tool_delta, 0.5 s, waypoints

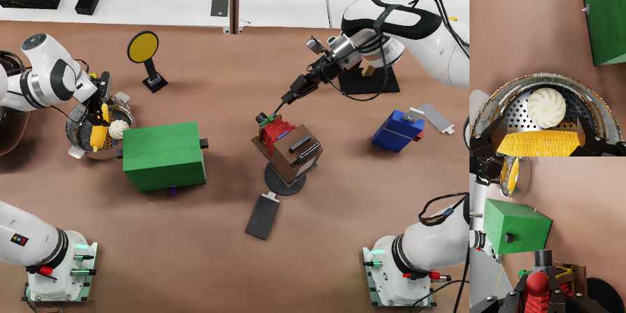R 173 843 585, -71 63 -31, 51 77 38, 28. L -432 974 607, 21 98 0, 0 0 -100, 84. Camera 1105, 1 91 42, 100 -1 0

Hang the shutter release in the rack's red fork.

R507500452500499500473 L500500500500500500501
